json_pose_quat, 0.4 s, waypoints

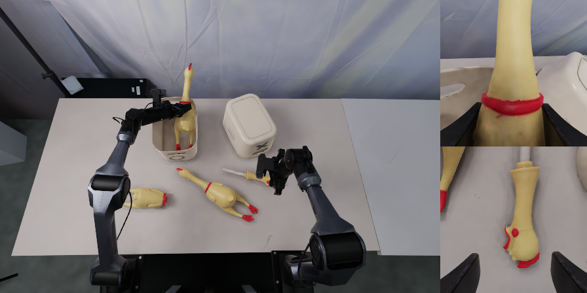R 313 -246 130, 5 9 -99, 98 -20 3, 61. L 604 95 155, 52 -73 -45, -42 -68 61, 49. Camera 76 -26 974, 39 -3 -92, -2 -100 2
{"right": {"position": [0.313, -0.246, 0.130], "rotation": [0.020, -0.775, -0.630, -0.047], "gripper": 0.061}, "left": {"position": [0.604, 0.095, 0.155], "rotation": [0.393, 0.847, -0.085, 0.347], "gripper": 0.049}}

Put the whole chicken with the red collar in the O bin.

{"right": {"gripper": 0.060}, "left": {"position": [0.603, 0.094, 0.136], "rotation": [0.392, 0.855, -0.084, 0.329], "gripper": 0.066}}
